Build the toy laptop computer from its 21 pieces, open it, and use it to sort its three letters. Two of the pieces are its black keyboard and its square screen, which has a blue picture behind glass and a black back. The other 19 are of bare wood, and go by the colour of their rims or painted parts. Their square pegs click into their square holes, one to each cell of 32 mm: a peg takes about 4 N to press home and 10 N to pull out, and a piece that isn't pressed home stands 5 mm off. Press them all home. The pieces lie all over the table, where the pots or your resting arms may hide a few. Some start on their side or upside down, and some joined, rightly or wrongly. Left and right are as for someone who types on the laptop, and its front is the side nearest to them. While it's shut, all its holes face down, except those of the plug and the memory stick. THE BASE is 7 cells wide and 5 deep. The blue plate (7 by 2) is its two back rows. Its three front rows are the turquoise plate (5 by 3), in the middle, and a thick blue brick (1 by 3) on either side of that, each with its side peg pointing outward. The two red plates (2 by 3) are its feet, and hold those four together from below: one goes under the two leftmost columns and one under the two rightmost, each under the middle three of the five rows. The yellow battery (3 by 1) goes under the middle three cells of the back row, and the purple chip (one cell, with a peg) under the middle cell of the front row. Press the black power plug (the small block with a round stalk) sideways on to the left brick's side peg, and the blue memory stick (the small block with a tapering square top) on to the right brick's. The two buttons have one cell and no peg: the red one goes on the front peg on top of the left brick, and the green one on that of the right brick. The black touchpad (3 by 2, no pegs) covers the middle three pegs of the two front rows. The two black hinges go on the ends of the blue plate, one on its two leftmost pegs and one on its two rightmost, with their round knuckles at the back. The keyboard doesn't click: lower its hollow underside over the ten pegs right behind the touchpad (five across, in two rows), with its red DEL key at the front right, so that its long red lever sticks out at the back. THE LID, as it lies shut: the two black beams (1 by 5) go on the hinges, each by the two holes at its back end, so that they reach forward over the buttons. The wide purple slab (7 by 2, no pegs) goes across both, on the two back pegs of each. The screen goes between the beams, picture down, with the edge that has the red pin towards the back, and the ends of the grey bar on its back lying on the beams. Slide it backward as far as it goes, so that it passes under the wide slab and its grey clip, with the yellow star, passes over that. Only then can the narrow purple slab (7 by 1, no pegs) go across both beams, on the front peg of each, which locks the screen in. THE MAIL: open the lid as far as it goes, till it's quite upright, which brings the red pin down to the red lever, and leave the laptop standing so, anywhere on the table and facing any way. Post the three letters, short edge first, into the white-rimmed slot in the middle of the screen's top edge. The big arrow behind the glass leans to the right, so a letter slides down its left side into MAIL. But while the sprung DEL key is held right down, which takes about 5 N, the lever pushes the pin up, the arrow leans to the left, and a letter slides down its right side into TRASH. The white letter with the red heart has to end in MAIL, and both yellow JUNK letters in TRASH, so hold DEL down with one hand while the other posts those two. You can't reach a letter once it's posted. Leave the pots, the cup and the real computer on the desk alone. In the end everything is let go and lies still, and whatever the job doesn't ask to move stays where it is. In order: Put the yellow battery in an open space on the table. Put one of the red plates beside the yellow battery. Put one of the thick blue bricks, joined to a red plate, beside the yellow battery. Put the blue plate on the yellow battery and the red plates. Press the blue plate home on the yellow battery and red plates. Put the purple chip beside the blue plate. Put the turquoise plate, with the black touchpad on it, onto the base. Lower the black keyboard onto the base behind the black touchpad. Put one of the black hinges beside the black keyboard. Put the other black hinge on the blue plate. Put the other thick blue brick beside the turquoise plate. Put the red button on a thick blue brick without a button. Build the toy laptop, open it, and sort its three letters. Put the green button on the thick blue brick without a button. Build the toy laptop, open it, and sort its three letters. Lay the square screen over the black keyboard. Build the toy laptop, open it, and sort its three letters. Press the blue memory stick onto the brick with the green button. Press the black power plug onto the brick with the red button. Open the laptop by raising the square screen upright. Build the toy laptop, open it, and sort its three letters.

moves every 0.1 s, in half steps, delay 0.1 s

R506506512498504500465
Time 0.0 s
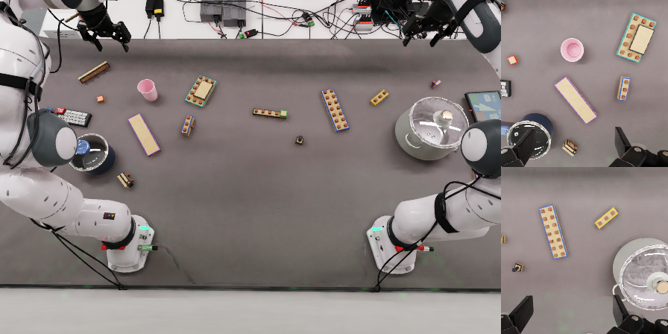C570 R631698424494599490600506502089e637644314 L381705428500599490600499494089e374644316

R510512524496508500465
R520538528492518502466
R528560530486528502482
R532576534484534502500
R532584538486538502500
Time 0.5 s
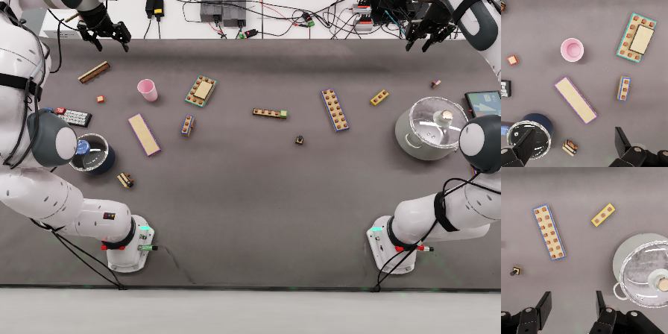C570 R634705426494599485599505491054e638646318 L381705428500599490600499494089e374644316

R522570536490534502500
R518568538494534504500
R516566538496534504500
R514562536498532504500
R516570534498532504500
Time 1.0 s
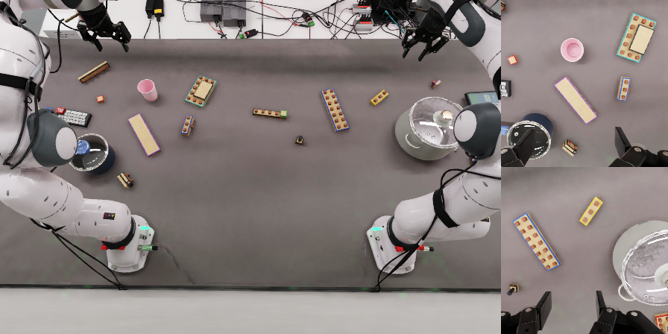C570 R640721432491598480596503472054e639650326 L381705428500599490600499494089e374644316

R516576534496532504500
R514578530496532504500
R514582530496532504500
R514586530496532504500
R514584528496530504500
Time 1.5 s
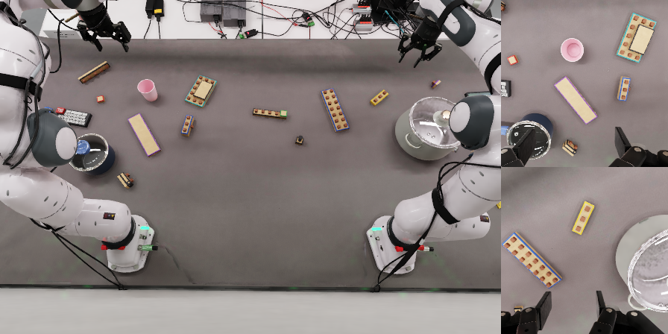C570 R643736437488597479590501456054e641654333 L381705428500599490600499494089e374644316

R514586526496530504500
R512588526496528504500
R512586526498528504500
R512588526498528504500
R510590524498526502500
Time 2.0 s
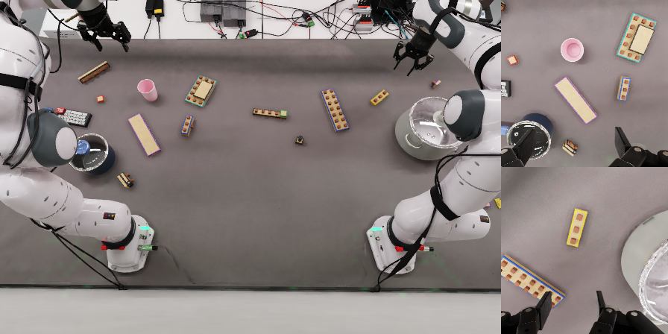C570 R647753441485596477582499442054e642660340 L381705428500599490600499494089e374644316

R510590522496526502500
R508592520496524502500
R508594518496524504500
R508594520498524504500
R506564516500518504500
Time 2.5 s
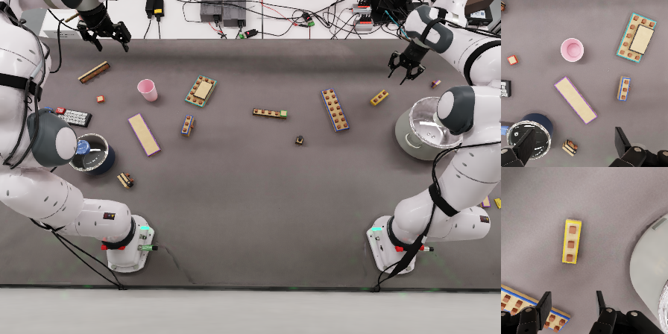C570 R649771443483596476574496433054e644666347 L381705428500599490600499494089e374644316

R506564514500516502500
R502562514500516502500
R502564514500516502500
R500554512500514502500
R500550512502512504500
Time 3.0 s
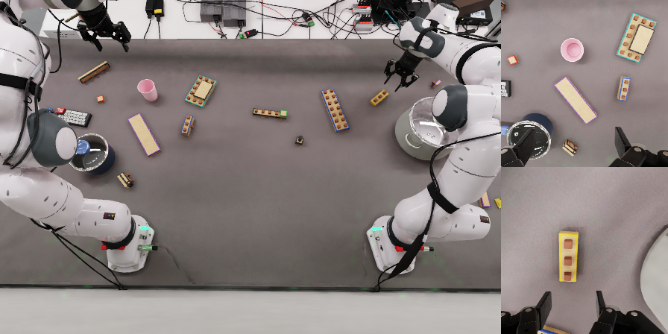C570 R650784444482595476569495428054e645671351 L381705428500599490600499494089e374644316

R500540514504510504500
R500534516504510502500
R500528514504510502500
R498524512504510502500
R498520514506508502500
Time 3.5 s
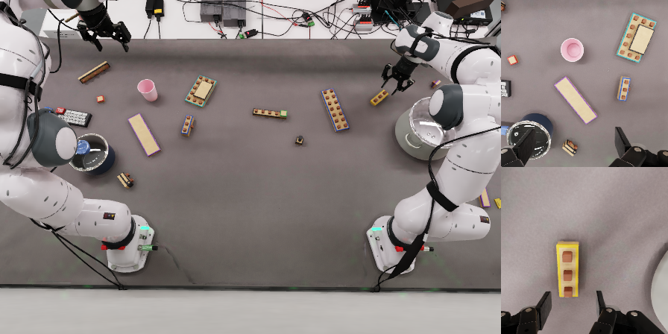C570 R651791446482596477567495426054e645674354 L381705428500599490600499494089e374644316

R498516516506508502500
R496514518508506502500
R496510514506506504500
R494506512506506504500
R494504512506506504500
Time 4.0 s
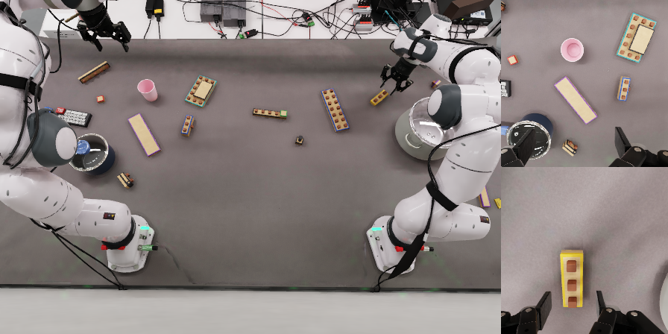C570 R651793448482596480566497425054e645675354 L381705428500599490600499494089e374644316

R494502510506504504500
R494500506504504502500
R494500504
R494500502
R494500502
R494500502
R494500502
R494500502
R494500500
